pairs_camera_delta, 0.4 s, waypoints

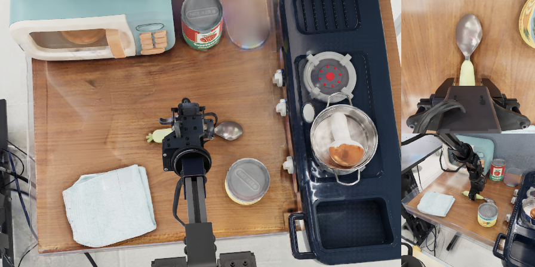R -19 1 995, -2 6 100, 10 99 -5, 37. Camera 992, 0 -20 -98

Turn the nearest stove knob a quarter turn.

position x=+5 y=-8 z=-22 rotation rx=-1.5 ry=+0.8 rz=-0.5 grip=+1
